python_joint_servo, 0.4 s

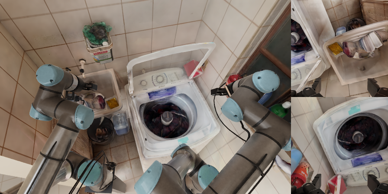R joints 44 -126 110 -94 -71 -42, 372 -365 1085, 46 0 -89, 0 100 0, 87. L joints 72 -126 112 -104 -82 -15, 380 353 1086, 48 -1 -88, 2 100 0, 87. Camera -105 14 1737, 56 2 -83, 4 -100 0
right.servo_j([0.773, -2.205, 1.921, -1.637, -1.233, -0.739])
right.gripper.move(0.087)
left.servo_j([1.248, -2.197, 1.954, -1.814, -1.427, -0.265])
left.gripper.move(0.087)

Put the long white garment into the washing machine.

right.servo_j([0.666, -2.159, 1.934, -1.679, -1.273, -0.905])
